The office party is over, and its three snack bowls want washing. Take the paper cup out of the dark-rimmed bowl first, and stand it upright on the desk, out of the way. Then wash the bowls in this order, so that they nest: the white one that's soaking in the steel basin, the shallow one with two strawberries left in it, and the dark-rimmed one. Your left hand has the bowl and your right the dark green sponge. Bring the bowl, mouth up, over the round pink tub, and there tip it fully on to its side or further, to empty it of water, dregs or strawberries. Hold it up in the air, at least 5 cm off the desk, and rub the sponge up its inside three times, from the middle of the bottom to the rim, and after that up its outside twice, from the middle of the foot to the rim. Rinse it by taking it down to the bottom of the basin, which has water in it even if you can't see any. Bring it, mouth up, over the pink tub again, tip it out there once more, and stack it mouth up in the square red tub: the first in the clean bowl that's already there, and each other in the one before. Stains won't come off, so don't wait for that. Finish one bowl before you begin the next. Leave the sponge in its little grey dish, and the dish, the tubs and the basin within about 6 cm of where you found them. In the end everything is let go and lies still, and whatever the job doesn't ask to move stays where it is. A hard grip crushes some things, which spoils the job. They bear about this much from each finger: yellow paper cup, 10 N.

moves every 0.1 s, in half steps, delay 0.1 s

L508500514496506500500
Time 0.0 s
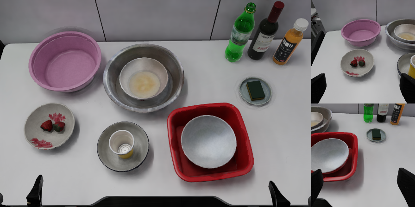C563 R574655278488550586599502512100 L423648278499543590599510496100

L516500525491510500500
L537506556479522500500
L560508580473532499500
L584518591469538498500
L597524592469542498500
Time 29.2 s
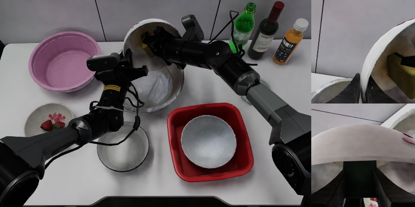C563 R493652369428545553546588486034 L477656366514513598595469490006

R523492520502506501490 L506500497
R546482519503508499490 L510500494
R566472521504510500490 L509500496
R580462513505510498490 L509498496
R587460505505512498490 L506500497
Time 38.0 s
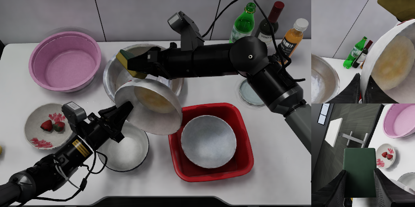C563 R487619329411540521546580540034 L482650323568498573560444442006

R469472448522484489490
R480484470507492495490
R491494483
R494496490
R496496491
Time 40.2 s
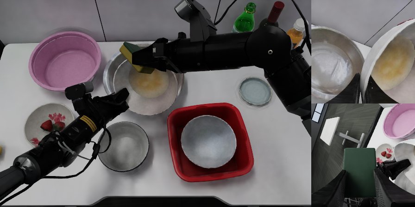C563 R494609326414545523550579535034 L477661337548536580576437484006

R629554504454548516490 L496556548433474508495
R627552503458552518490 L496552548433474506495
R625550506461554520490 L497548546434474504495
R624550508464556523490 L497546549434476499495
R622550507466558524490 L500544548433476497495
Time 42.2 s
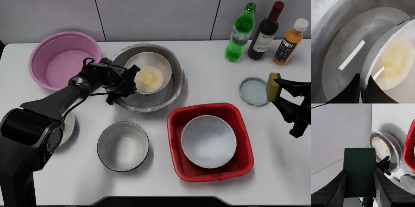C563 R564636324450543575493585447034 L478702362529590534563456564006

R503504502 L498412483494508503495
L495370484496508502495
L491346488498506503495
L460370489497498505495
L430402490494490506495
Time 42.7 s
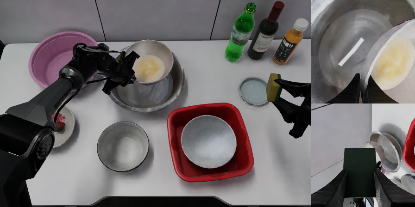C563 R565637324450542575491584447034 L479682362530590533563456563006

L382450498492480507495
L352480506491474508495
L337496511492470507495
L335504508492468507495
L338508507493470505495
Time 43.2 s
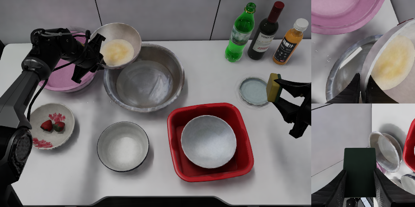C563 R565637324450542575491584447034 L454672366522590537550457575006

L342506507494470503495
L350506509497474505495
L357506513500476504495
L384506517513490514495
L408504521523504524495
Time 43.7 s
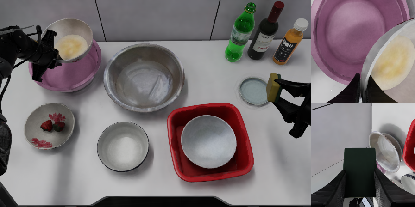C563 R565637324450542575491584447034 L421673371510590542529457585006

L434502523534518538495
L457500519540530548495
L463494521540534555495
L466490524542534560495
L467488525540532564495
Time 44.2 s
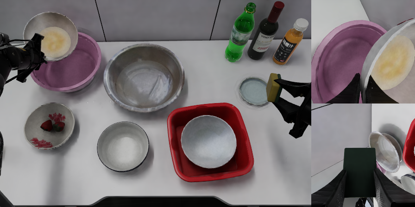C563 R565637324450542575491584447034 L408675376495577564549446569006

L472488525539532566495
L477486524538530567495
L482484524537530569495
L484478523537526569495
L487474523537524569495
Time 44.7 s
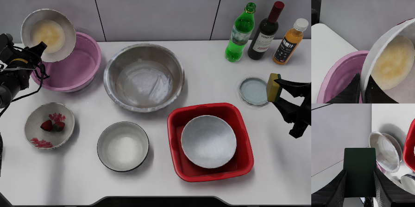C563 R565637324450542575491584447034 L400674382481551584581459543006

L494462519538522567495
L497450517539518566495
L500438512541516565495
L502432508543512566495
L505436503542510563495
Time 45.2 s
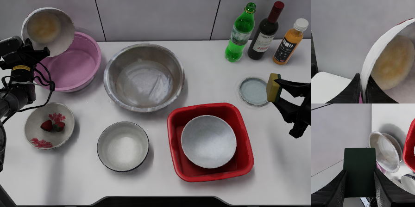C563 R565637324450542575491584447034 L398666386478516596597490524006

L510440499542508560495
L509456496531504547495
L508470493521502535495
L506484494512502520495
L505496496505502512495
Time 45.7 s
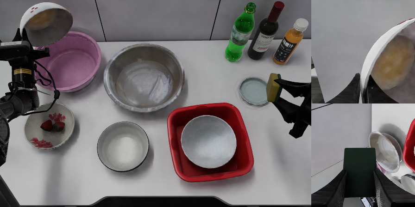C563 R565637324450542575491584447034 L398656387482486597596517521006

L504502498
L504504498
L504504498
L504504498
hold
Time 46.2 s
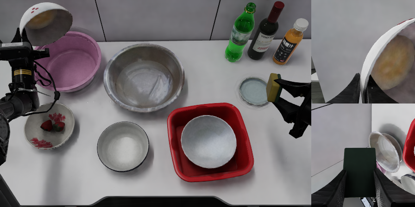C563 R565637324450542575491584447034 L398656387482484597596520521006

hold
hold
hold
hold
L513504493495502493495
L528508486491506488495
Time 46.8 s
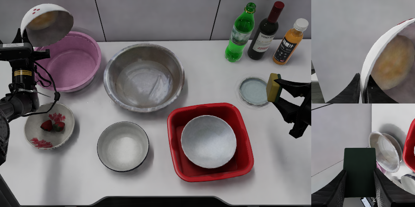C563 R565637324450542575491584447034 L399656387483484597596521520006

L562518471478512474495
L592526460467518461495
L621536449459522451495
L631542439456522448495
L638546431452520447495
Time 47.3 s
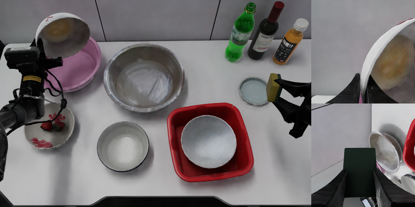C563 R565637324450542575491584447034 L414660379492505600600504508006

L639548425450520446495
L641548421448520450495
L644546416447518452495
L646544413445518455495
L647542411445516460495
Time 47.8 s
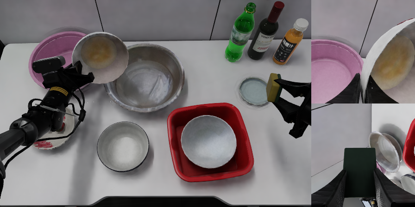C563 R565637324450542575491584447034 L443668362513537592596472498006

L644538407443516463495
L646534404443516468495
L646524404442516472495
L647516402442514476495
L645510398442512481495
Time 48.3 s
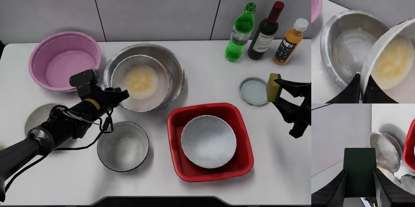C563 R565637324450542575491584447034 L473675343534564569587451503006

L641510396441512487495
L640512395441514494495
L640514391438512500495
L635510388441510503495
L627506388446508506495
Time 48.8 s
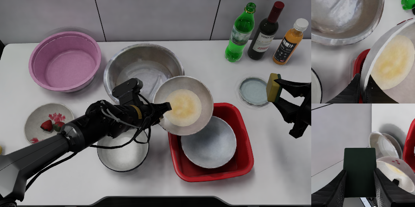C563 R565637324450542575491584447034 L502676324544581538583447516006

L596506407457508508495
L569504427467506509495
L533504454480504507495
L514504471487504507495
L504504481493504505495
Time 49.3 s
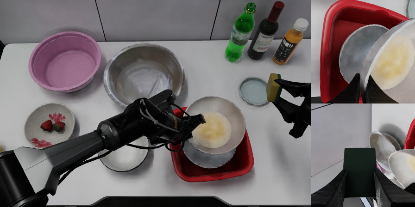C563 R565637324450542575491584447034 L519676311542589519585454525006

L502502485494504503495
L502502485494504503495
L502502485494504503495
L502502488496504502495
L503502490
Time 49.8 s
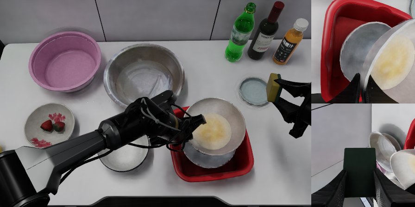C563 R565637324450542575491584447034 L519676310541590517586456527006

L503502495
L501500498
hold
hold
L501512498
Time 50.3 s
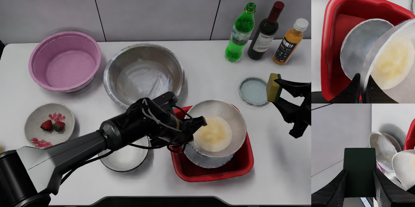C563 R565637324450542575491584447034 L519676309541590515586456526006

L501526498
L503556499
L502582501
L500588500
L497584501
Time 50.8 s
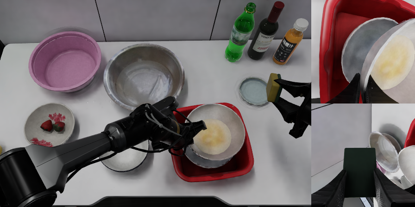C563 R565637324450542575491584447034 L520684309541590515586456526006

L496556502
L496536502
L496520502502498501514
L494514503
L495510502499498502509
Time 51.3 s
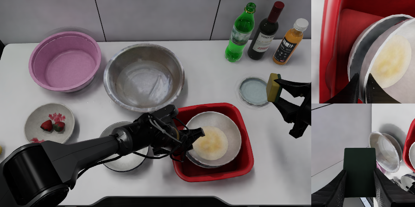C563 R565637324450542575491584447034 L520693308542589515586455525014

L494512499
L495512497
L495512497
L495512497
L493514496
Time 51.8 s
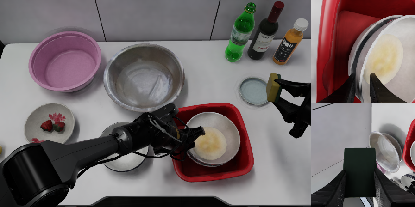C563 R565637324450542575491584447034 L521693309543589516585455526019

L493514496
L493514496
L493512496
L493512496
L495512497
L495510497
L495510497
L495510497
L497508498
L497508498
L497506498
L498504499
hold
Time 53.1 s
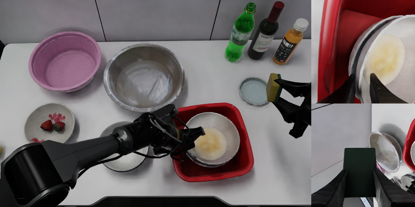C563 R565637324450542575491584447034 L520693309542590515586456526019

hold
L495490497
L492476498
L472456493
L452436491
L418434495498496499500
L392444501499492497500
L362468500497488498513
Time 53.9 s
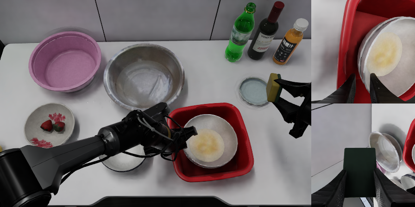C563 R565637324450542575491584447034 L512687307540591514587458527019

L351482496495484497513
L346486496498478495506
L343488497501474494500
L345488497505466491500
L346490500508462491500
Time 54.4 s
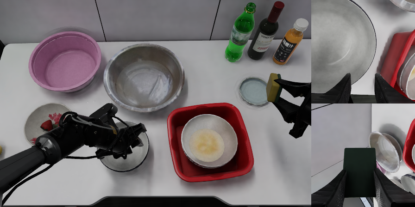C563 R565637324450542575491584447034 L480685306538591517581458541031

L346496500510454490500
L348500501513450493500
L348506501512444495500
L348508504514438496500
L348510504513436498500
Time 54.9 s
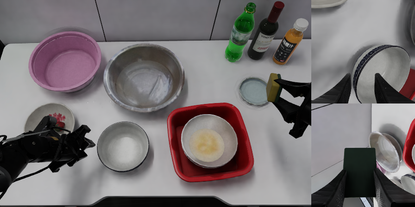C563 R565637324450542575491584447034 L447687306532589533560454565031

L347510503512434500500
L350508500509436500500
L355508501508440502500
L388506499506454501500
L419506498504468500500
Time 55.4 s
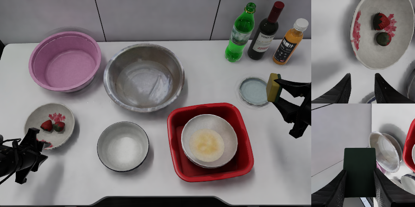C563 R565637324450542575491584447034 L417690306513587547526451583031

L454500499504482500500
L478496502503492502500
L491492504503496502500
L493492505
L493492505
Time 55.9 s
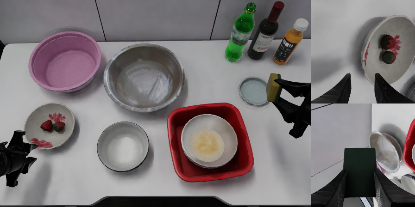C563 R565637324450542575491584447034 L410692305509587548517451585031

L493492505
L494492503
L495494504
L495494504
L498494503
L499496502
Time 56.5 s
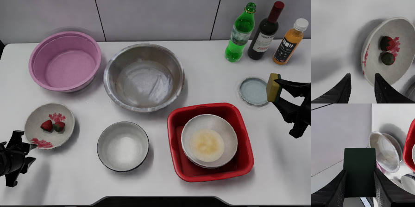C563 R565637324450542575491584447034 L409691305509587549517450585031

hold
hold
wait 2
L500506504
L502512508
L505526516
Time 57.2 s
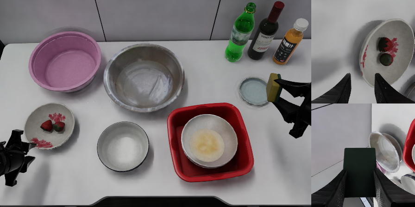C563 R565637324450542575491584447034 L409691306508586550517449585031

L506542522
L510554524493500501500
L512562523490500501500
L512566519487500499500
L511564518486502501500
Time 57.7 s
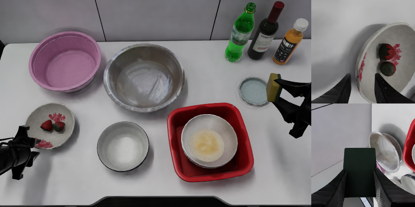C563 R565637324450542575491584447034 L409699312506587549516451586031

L511550513488502500500
L507536511492502502500
L506520506
L506512501
L507508499498502499469
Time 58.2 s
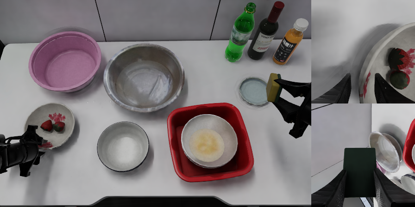C563 R565637324450542575491584447034 L409706314505590544516456588031

L507508499498502499469
L508506498497502498484
L508506498
L506506497
L505506496
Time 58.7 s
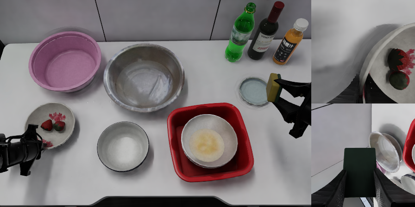C563 R565637324450542575491584447034 L409706315504590544517456588005

L505506496
L505506496
L503506495
L503504495
L503504495
L503504495
L502504497
L502504497
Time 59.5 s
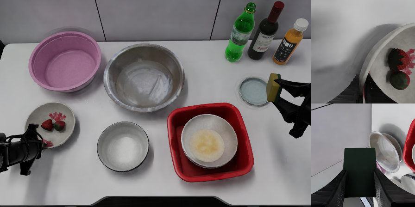C563 R565637324450542575491584447034 L410706315505590543517456588005

L503488499502500497496
L503474502506498494496
L505442503509496489496
L508410507512498486496
L504378509510498490496
L497362514508502498496
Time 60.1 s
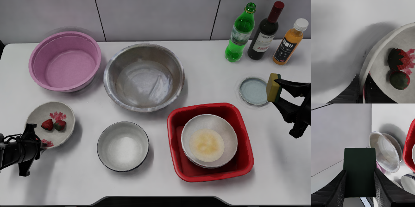C563 R565637324450542575491584447034 L412700313510589544515455588005

L489364524503502506496
L486372533499502513496
L488402574498504512496
L495424610500508509496
L503448642502508504496
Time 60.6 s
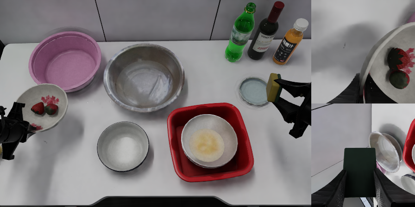C563 R565637324450542575491584447034 L411680320510592539520460590005

L508460656506508501496
L510466664511506501496
L512466665514504503496
L511464660519502504496
L509462655524502507496
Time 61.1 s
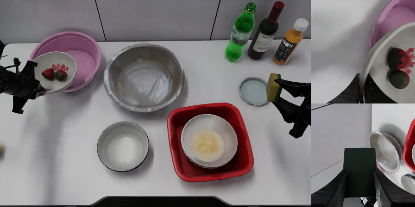C563 R565637324450542575491584447034 L412680351511593535526463589005

L497460627534506517496
L488456603543512526496
L471450580552518538496
L460442567559524547496
L454442557560526552496
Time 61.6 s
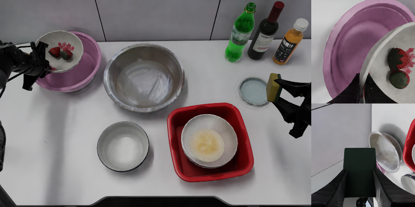C563 R565637324450542575491584447034 L411683371502587549539455580005

L454436552560528557496
L456428553560528561496
L458422554560526561496
L462416552560524564496
L465412549559524563496
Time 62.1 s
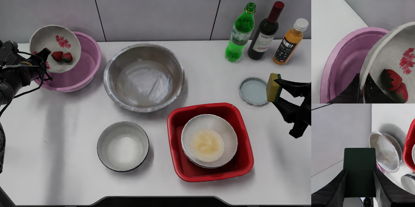C563 R565637324450542575491584447034 L403685377486568572571456555005

L467406546558520565496
L470400541559518563496
L473386535559516566496
L478376531561514562496
L481368526563510563496
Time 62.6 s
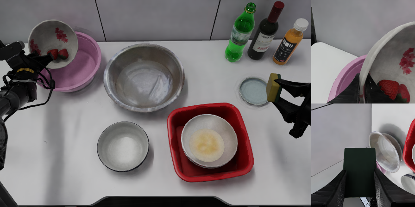C563 R565637324450542575491584447034 L399679384480538590593480530005

L484366521563508563496
L485370510562504560496
L487374502561502560496
L488388498552500546496
L490400494545498535496
